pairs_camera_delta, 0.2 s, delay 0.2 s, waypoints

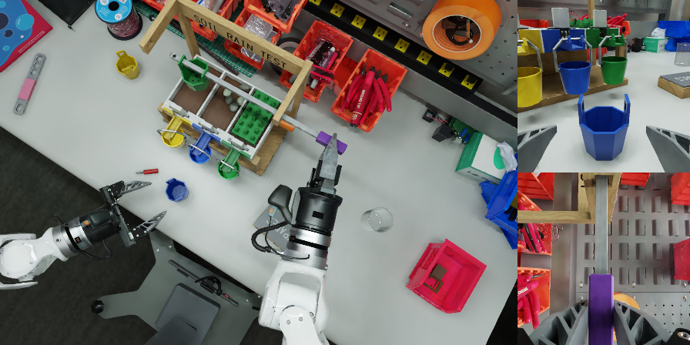R 134 -48 650, 25 -95 17, 0 -18 -98, 18. L -244 64 865, 87 -41 28, 46 88 -14, 72. Camera 921, 0 -18 -98

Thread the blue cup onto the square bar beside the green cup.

R: position x=+0 y=+0 z=+0 rotation rx=+0.1 ry=+0.2 rz=+0.0 grip=-18 | L: position x=-6 y=+8 z=+18 rotation rx=-0.6 ry=+0.0 rz=-0.4 grip=+1
